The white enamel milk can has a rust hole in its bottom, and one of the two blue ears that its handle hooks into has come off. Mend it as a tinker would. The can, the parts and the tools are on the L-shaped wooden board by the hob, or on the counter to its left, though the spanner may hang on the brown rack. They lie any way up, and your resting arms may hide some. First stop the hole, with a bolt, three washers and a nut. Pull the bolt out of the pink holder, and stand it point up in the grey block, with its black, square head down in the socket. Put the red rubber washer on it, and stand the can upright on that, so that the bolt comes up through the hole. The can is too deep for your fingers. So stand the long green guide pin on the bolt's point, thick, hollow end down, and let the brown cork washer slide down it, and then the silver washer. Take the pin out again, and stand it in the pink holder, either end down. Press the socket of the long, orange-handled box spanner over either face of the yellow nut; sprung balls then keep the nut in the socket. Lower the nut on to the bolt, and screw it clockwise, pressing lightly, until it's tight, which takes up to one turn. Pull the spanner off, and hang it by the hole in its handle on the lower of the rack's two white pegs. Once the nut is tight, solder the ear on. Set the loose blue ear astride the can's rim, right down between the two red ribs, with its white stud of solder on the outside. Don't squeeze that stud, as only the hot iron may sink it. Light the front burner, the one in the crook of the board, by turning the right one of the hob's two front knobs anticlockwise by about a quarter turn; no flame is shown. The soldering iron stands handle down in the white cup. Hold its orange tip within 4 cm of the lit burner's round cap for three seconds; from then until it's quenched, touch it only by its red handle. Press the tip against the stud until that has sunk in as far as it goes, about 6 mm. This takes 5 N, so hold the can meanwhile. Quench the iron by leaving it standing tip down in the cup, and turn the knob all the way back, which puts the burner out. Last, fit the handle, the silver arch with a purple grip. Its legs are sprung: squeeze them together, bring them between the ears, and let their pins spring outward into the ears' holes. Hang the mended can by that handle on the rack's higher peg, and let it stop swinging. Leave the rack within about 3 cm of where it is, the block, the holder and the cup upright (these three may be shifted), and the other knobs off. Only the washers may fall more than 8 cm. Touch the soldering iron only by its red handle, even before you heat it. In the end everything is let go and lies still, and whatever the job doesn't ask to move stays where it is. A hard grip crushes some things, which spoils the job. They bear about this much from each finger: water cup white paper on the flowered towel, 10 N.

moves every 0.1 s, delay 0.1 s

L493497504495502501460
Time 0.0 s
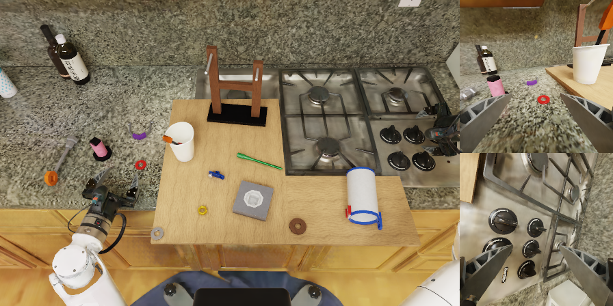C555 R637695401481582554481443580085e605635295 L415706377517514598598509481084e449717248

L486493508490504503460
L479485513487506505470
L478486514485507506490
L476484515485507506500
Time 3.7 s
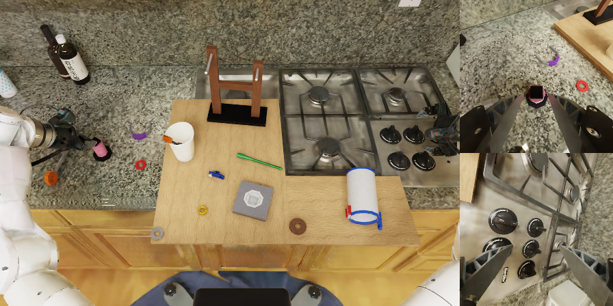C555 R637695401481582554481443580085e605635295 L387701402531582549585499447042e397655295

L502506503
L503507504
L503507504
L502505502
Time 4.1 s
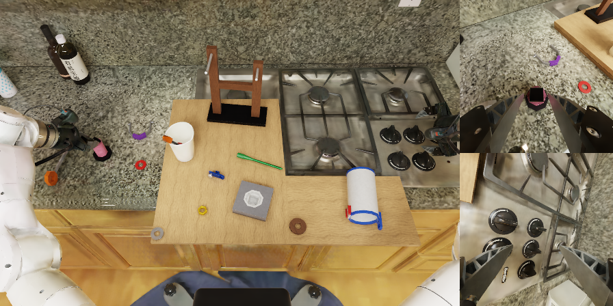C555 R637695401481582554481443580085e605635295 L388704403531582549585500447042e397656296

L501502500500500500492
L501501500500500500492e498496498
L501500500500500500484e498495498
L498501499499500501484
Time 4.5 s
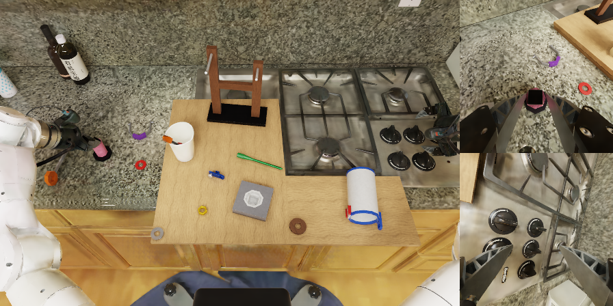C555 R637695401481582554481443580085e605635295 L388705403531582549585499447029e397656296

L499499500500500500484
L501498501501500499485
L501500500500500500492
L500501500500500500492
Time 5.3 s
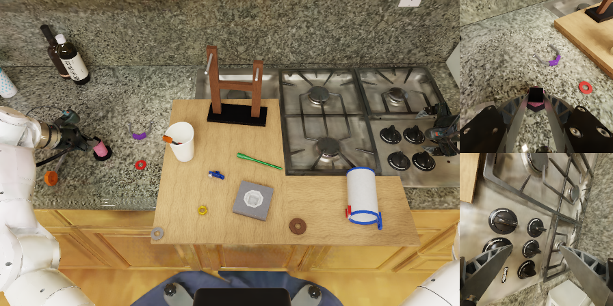C555 R637695401481582554481443580085e605635294 L388704403531582549585499447024e397655296

R486496494499498506460 L500486500
R473492487499497511460 L500473500
R482493491500498508463e510498487 L499478501
R484492489500498508482 L500483501
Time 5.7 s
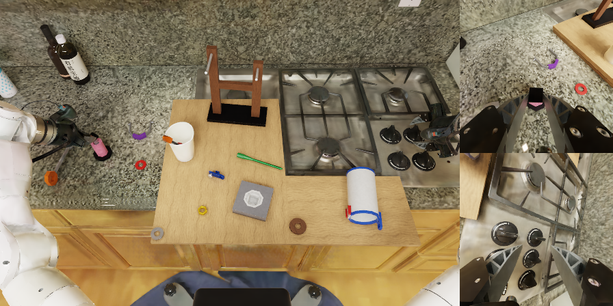C555 R629693398472580552484442580041e607635292 L388697403531581549585500447024e397652297

R475491486499497511493 L501481500
R473490486499497512500 L501476501
R474490486498498512500 L503477499501501500490
R472490485497498513500 L507477497501502499490
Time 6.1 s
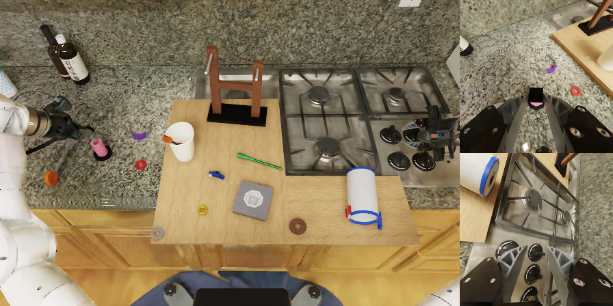C555 R618690392457576549490442581035e610635287 L389689403531581549585500447024e397648297

R473490486498497512500 L507478496501503499490
R474491486498497511500 L516483492503506499490e489496485
R473491485498498512500 L526488486505509499490e482503475
R473491485498498512500 L528493481504511499490
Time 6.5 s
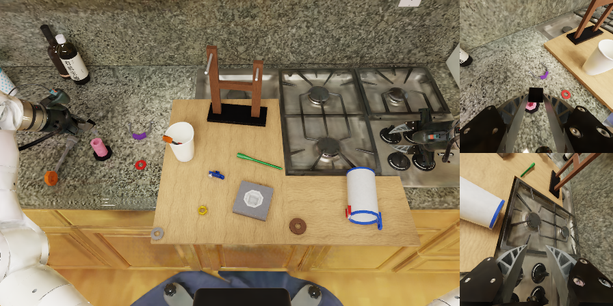C555 R605686387442569544496444583035e612636283 L396681400537578550580500440024e394647293

R474491485498497512500 L530494482504511498490
R472490485497497512500 L532491483506511497490
R472492485497497512500 L532491483506512498490
R484496490498498507500 L518496489503507499490
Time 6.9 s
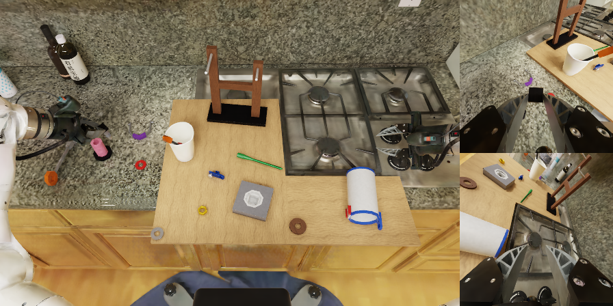C555 R593681381429559539502446584035e615637280 L408677393548573549569503428024e389649285

R485497490497499507500 L519495490503507498490
R476493487497498510500 L526492486505509497490e493498485
R471492484497497511500 L532490483506511497490e493497483
R484496490498498507500 L517497488502506499490
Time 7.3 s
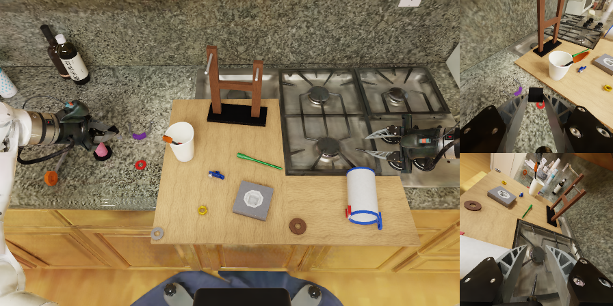C555 R584679377421551535506450586035e616638277 L418674388557567547560505420024e387650280

R484495491498498507500 L518497489502507498490
R476493488497497510500 L526494485504509497490
R471492485496497511500 L532491483505511496490
R483496489497498506500e502497494 L520495489503507498490
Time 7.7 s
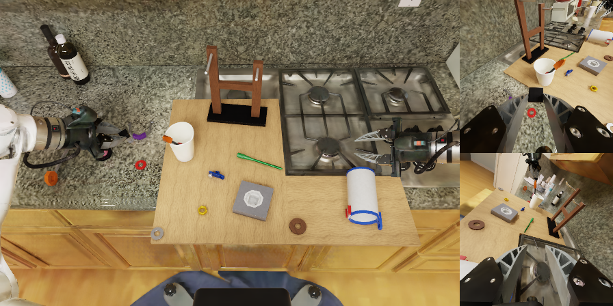C555 R575676372414542530509455589035e617639275 L428671382565563543550507414024e386650276

R483495490497498507500e501497495 L520495489503507498490
R476489489497497510500 L527492486504509496490
R470489486497496511500 L532491483505510495490
R482496490497498506500 L519495489503506497490
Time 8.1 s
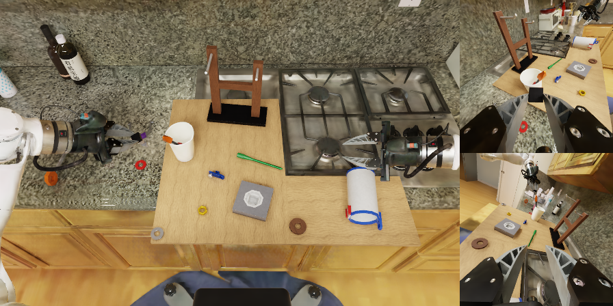C555 R566672368408532525510459591035e617639273 L438668377573557538540510409024e385650274

R482496490497498507500 L519495488503507498490
R476492488496497509500 L527492485504509496490
R471492484495496510500 L532491482504511495490
R482495490497498507500 L520495489503507497490
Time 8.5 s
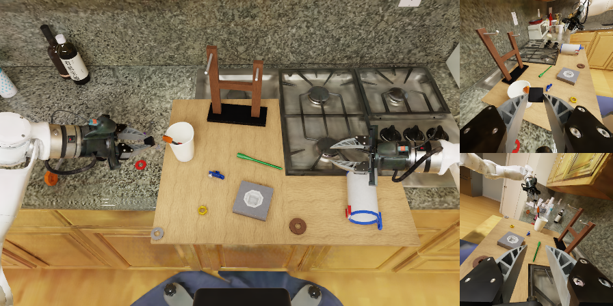C555 R556669363404522519511465593035e618640272 L448665371580551532530513405024e384651272

R482496490497497507500 L521494489503507497490
R476493487496496509500 L527491485504509495490
R469493484495495510500 L532490482504510494490
R480496490496497506500 L521495489502506497490
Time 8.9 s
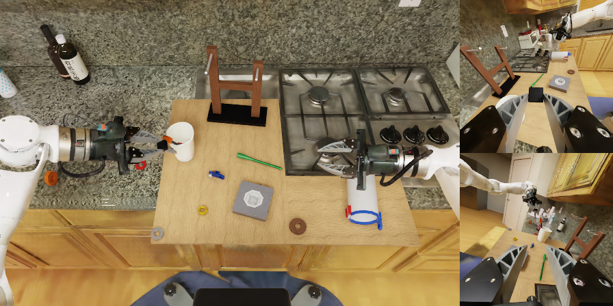C555 R547666359402511514510471595035e618641271 L458662366586544525520516403024e384651272

R481496490496497506500 L521495489502507497490
R474492487495496509500 L528491485503509495490
R469493484495495510500 L533490482503510494490
R479497489497497506500 L522494488502507496490
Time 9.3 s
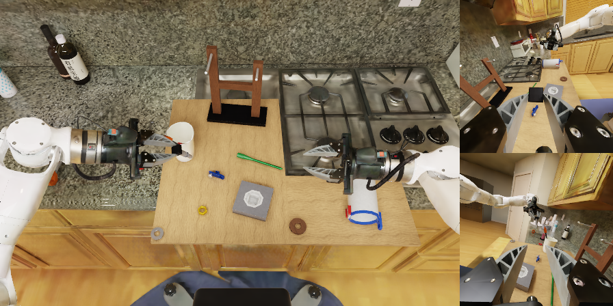C555 R537663354400500509508477597035e618642272 L468658360591538517510519402024e385653274

R479496489496496506500 L522494488503507496490
R474492487495495509500 L527492485503509494490
R468492484494494510500 L533491482503510493490
R479496489496496506500 L521494488502506496490
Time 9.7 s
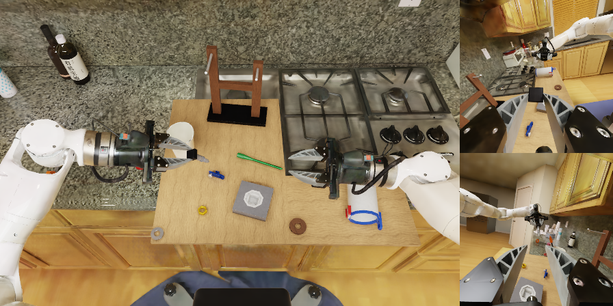C555 R528659349401489503505484599035e617643274 L478655355595530508501522402024e386655276

R481497490497496505500 L521494488502507496490
R478494489496495506500 L526491486502508494490
R476494487496494506500 L530491483502509494490
R481496491497496505500 L522494487502507496490
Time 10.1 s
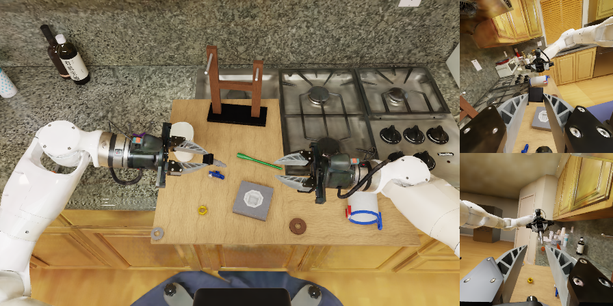C555 R520657345402481498500489599035e616643276 L487652350597523499493525403024e388657280

R490499495498498502500 L518495490501506496490
R497500498 L515495491501505496490
L513496492501504497490
L511497494500503498490
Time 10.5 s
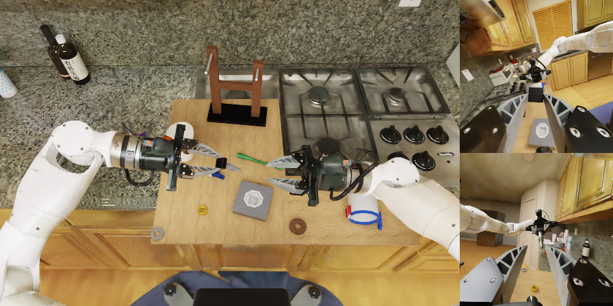C555 R517657344402479496498490600035e616644278 L493650346598519492487527405024e389659283

L509498495500503498490
L508498495500502498490
L507499496500502498490
L507499495
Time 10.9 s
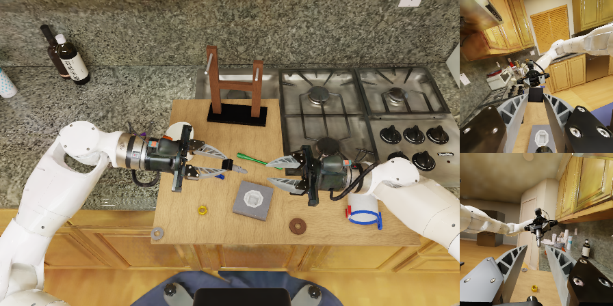C555 R517657344402479496498490600035e616644278 L496649345598516490485528405024e390660284

L507499496500502499490
L506499496500502499490
L503500498
hold
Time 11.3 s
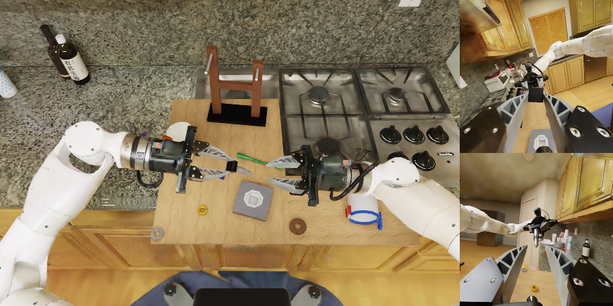C555 R517657344402479496498490600035e616643278 L498649344598515488484528405024e391660285

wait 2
R487497499500501498500
R477493498500502496500
R482493496
R487495498500501499500
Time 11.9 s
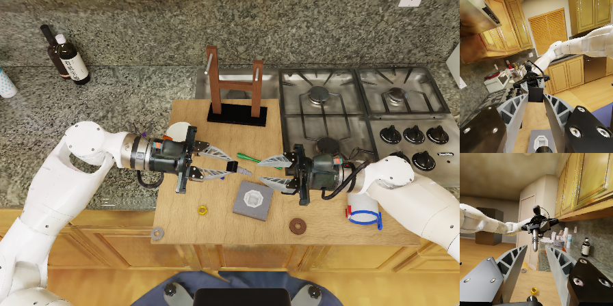C555 R511655344402483498499491600035e616642277 L498649343598515488484528406024e391660285

R486496500499501498500
R488497498
R490497498
R490498499
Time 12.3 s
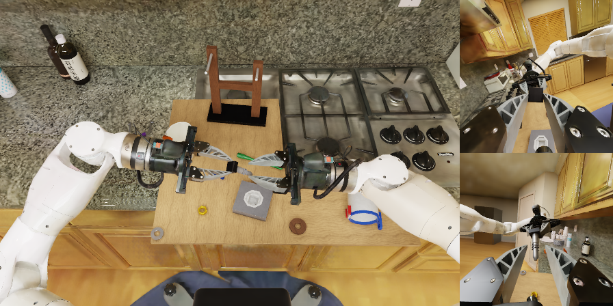C555 R507654344401485499501492600035e616641278 L498649343598515488484528406024e391660285

R490498499
R493499499
R494499499
R494499499
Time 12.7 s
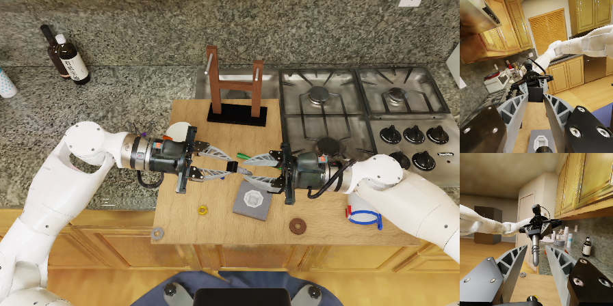C555 R504654344401485499501492600035e615641279 L498649343598515488484528406024e391660285

R493498499
R492498499
R493498499
R497499499501500500494
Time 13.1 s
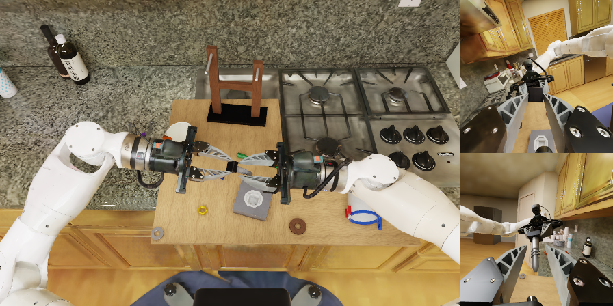C555 R501653344401485499500492600035e615641280 L498649343598515488484528406024e391660285

R499499500501500500494
R500499500500500500489
R500499500500500500489
R500499500500500500489
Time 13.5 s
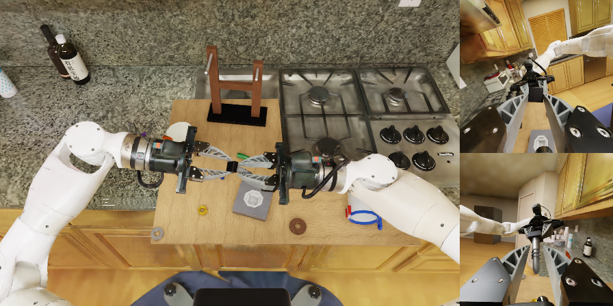C555 R501653343401485499500491600021e615641280 L498649343598515488484528406024e391660285

R500499500500500500489
R500500500500500500491
R500500500500500500492
R500500500500500500495
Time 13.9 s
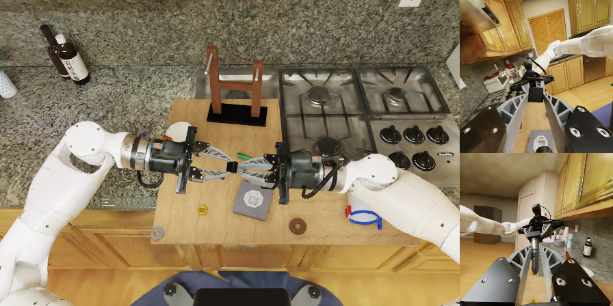C555 R501653344401485499500491600015e615641280 L498649343598515487483528406024e391660285

R500500500500500500495
R500500500500500500504
hold
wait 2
L500500500500500500516
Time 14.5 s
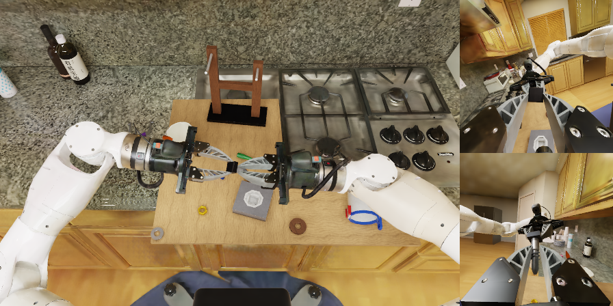C555 R501653344401485499500491600015e615641280 L498649343598515487483528406024e391660285

L500500500500500500516
L500500499500501500511
hold
hold
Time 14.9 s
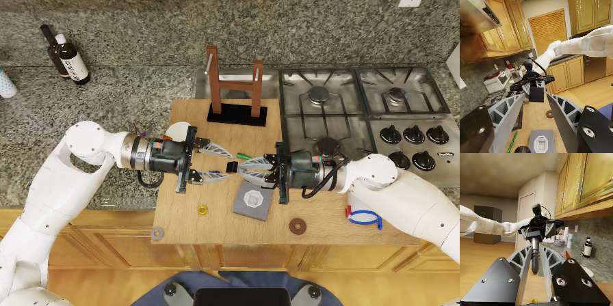C555 R501653344401485499500491600015e615641280 L499649343598515487483528406038e391660285

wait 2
L485498501
L471496503
L472494506
L474493511498494502500
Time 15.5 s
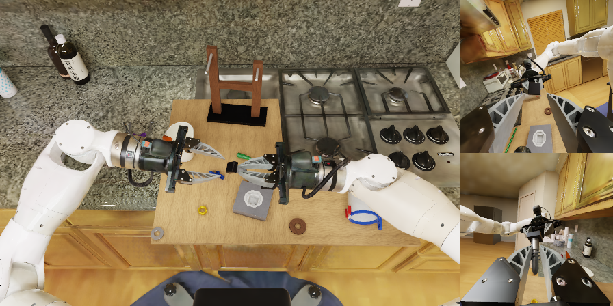C555 R501653344401485499500491600015e615641280 L491648344598515486483528406038e390659283

L471493516495490504500
L478494513497492503500
R501504501503499495500 L485495514495490504500
R502508502506498490500 L486495518492486506500
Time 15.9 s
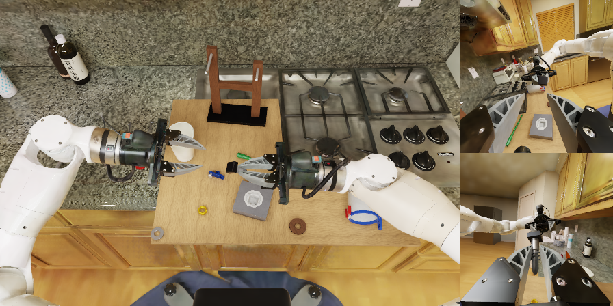C555 R501654343401488498499490600015e614640280 L482647350598520498494520402038e387656279

R503508504508497486500 L484494521492484508500
R502509504509496484500 L485494521491484508500
R502509505510496484500 L485493520492484507500
R502509505510496484500 L485494520492485507500
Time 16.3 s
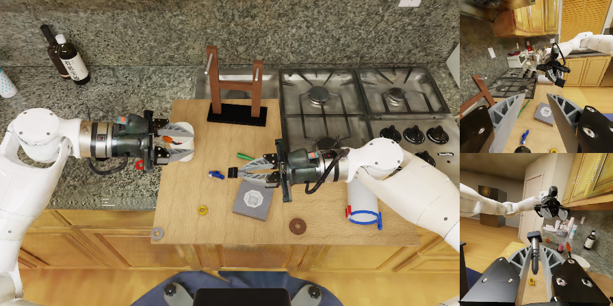C555 R503659344401510493491480598015e613636282 L476645359593532517516507402038e386652277

R503509505510497484500 L487494519492486507500
R502509505510497484500 L488493518493487506500
R502509504509496483500 L493496510497493504500
R502509504509496483500 L499497503
